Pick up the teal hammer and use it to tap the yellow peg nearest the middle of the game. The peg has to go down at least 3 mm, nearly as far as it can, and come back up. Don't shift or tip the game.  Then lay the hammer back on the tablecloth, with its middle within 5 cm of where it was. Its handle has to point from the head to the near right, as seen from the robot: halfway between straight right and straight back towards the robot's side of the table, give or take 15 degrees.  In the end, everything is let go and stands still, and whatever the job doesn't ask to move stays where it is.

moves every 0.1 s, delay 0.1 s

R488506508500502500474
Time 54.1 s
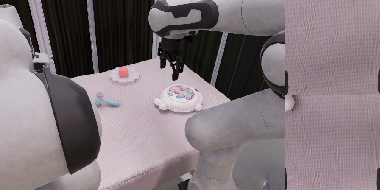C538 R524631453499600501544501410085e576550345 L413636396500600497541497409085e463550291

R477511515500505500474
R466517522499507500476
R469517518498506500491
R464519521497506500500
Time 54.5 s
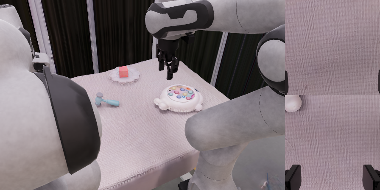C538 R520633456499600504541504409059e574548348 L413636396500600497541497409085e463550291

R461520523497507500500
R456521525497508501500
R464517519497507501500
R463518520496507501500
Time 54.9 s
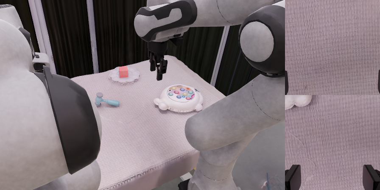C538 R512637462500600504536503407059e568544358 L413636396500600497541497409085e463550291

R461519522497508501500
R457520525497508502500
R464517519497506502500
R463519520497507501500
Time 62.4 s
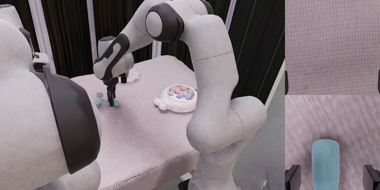C538 R462700495501600499501499400059e526567427 L413636396500600497541497409085e463550291

R495513506
R495510506
R495508507
R495507507
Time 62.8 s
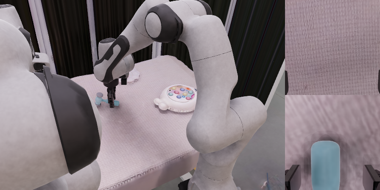C538 R462702495501600499501499400059e526568428 L413636396500600497541497409085e463550291

R495507507
R495507506
R496506504
R497504503
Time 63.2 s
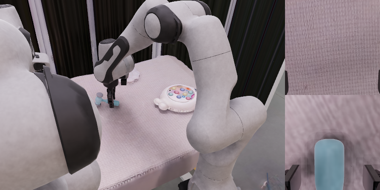C538 R461703496500600500502500400059e525569428 L413636396500600497541497409085e463550291

R498502502
hold
hold
R501498499
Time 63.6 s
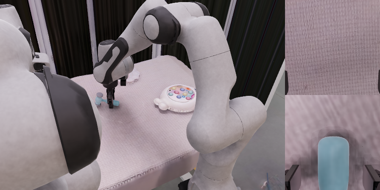C538 R460704497500600500503500400059e525570429 L413636396500600497541497409085e463550291

R501498499
R501498499
R501498499
R501499499
R501499499
R501499499
R501499499
R501499499
R501499499
R501499499
R501499499
R501499499
R501499499
R501499499499500500460
R501499499499500500460
R501499499499500500460
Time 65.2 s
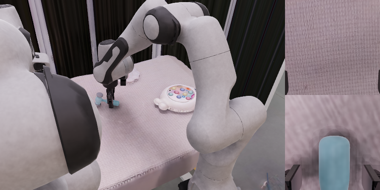C538 R460704497500600500503500400050e525570429 L413636396500600497541497409085e463550291

R501499499499500500460
R501498499500500500472
R501499499500500500474
R501499499500500500474
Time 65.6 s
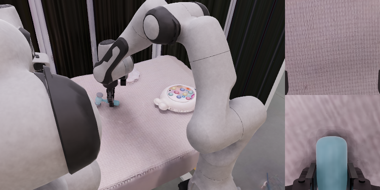C538 R460704497500600500503500400026e525570429 L413636396500600497541497409085e463550291

R501499499500500500474
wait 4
R501476499500501499490
R502452499500502498490
R509431499500504497490
R514419499500506496490
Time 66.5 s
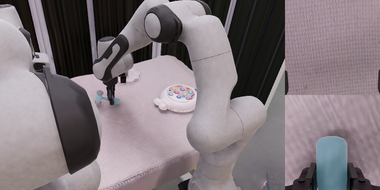C538 R462698497502600500503500400026e526567427 L413636396500600497541497409085e463550291

R529424498500509495490
R542435497500510495490
R549458496500510496490
R550477495499509496490
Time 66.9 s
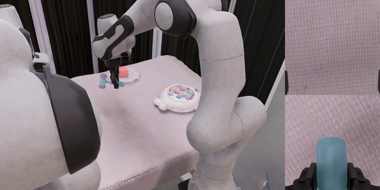C538 R470674498508600501498501400026e533556417 L413636396500600497541497409085e463550291

R548489495499509497490
R533496495499506498490
R532499497500506498490
R535500498500505497490
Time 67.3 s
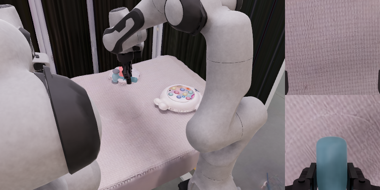C538 R485669497512599499491500400026e539551412 L413636396500600497541497409085e463550291

R541499499500505497490
R534499500501504497490
R537498500501504497490
R540498500501503496490
